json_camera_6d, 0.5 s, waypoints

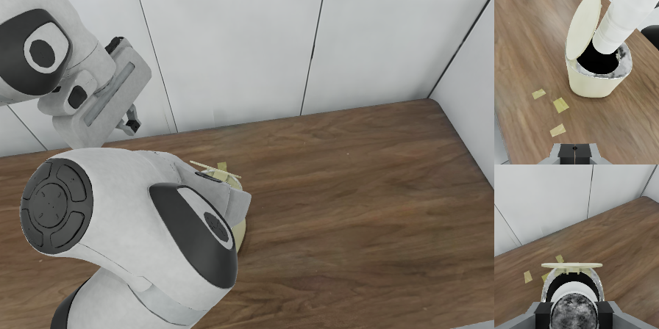R -83 28 522, 20 0 98, 94 29 -19, 29. L -211 -70 624, 32 60 73, -34 80 -50, 0. Camera 752, 0 -54 -84
{"right": {"position": [-0.083, 0.028, 0.522], "rotation": [0.287, -0.956, -0.060, 0.937, 0.294, -0.188], "gripper": 0.029}, "left": {"position": [-0.211, -0.070, 0.624], "rotation": [0.883, 0.090, -0.462, -0.343, 0.795, -0.500], "gripper": 0.000}}

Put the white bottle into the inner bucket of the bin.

{"right": {"position": [-0.075, 0.064, 0.626], "rotation": [0.303, -0.953, 0.026, 0.938, 0.294, -0.186], "gripper": 0.023}, "left": {"position": [-0.211, -0.070, 0.624], "rotation": [0.883, 0.090, -0.461, -0.343, 0.795, -0.501], "gripper": 0.000}}
